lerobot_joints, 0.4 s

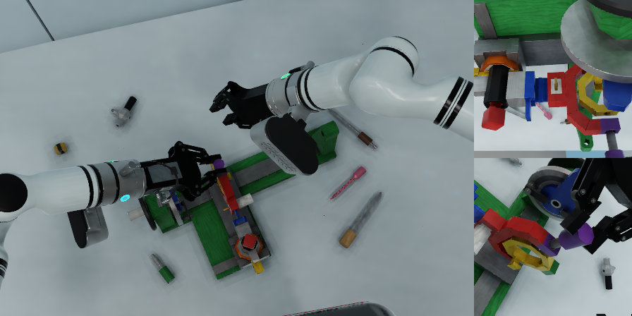R joints 50 93 -123 -74 -107 -49 84, 433 -17 176, 28 54 -80, 65 51 57, 25. L joints -32 -97 109 64 -105 -62 -94, 350 19 178, 8 -82 -56, 100 10 0, 16. Camera 112 49 1063, 26 -7 -96, -26 -97 0
{"right_j1.pos": 49.8, "right_j2.pos": 93.0, "right_j3.pos": -123.2, "right_j4.pos": -74.0, "right_j5.pos": -106.8, "right_j6.pos": -49.4, "right_j7.pos": 83.7, "right_grip.pos": 40, "left_j1.pos": -32.3, "left_j2.pos": -96.6, "left_j3.pos": 109.4, "left_j4.pos": 64.1, "left_j5.pos": -104.9, "left_j6.pos": -61.9, "left_j7.pos": -93.6, "left_grip.pos": 26}

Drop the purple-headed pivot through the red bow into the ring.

{"right_j1.pos": 49.8, "right_j2.pos": 93.0, "right_j3.pos": -123.2, "right_j4.pos": -74.0, "right_j5.pos": -106.8, "right_j6.pos": -49.4, "right_j7.pos": 83.7, "right_grip.pos": 39, "left_j1.pos": -32.4, "left_j2.pos": -97.9, "left_j3.pos": 109.4, "left_j4.pos": 61.7, "left_j5.pos": -105.0, "left_j6.pos": -61.9, "left_j7.pos": -91.3, "left_grip.pos": 0}
